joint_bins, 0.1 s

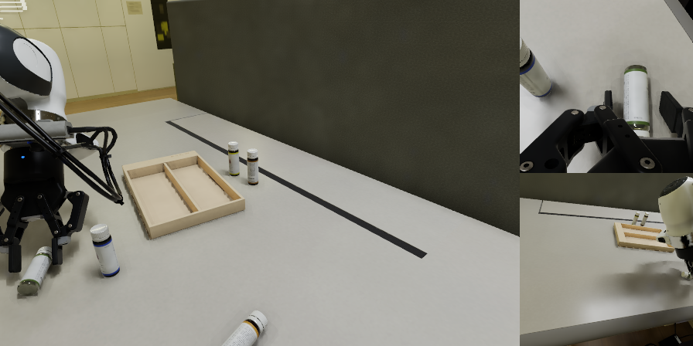R joints 4 30 7 -136 -48 129 -14, 362 -40 25, -27 -61 -75, -91 41 1, 50. Camera 385 -513 334, 57 69 -44, 77 -64 -1

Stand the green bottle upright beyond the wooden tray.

128 128 128 128 127 128 128 144
